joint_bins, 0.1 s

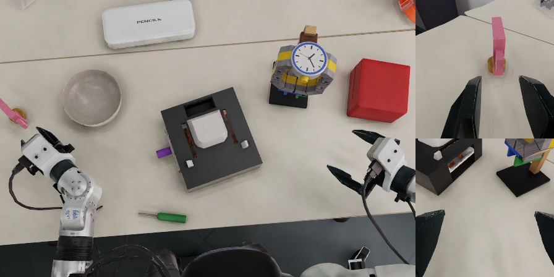R joints -37 -109 85 -1 91 -42 45, 239 -258 112, 63 63 -45, 70 -71 -1, 82. L joints -20 41 -7 1 -52 11 53, 351 346 69, 75 61 -27, 63 -78 -1, 34. Camera 93 22 938, 24 -3 -97, -12 -99 0

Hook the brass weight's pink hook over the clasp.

128 128 128 128 128 128 128 255 117 126 128 149 131 125 117 107
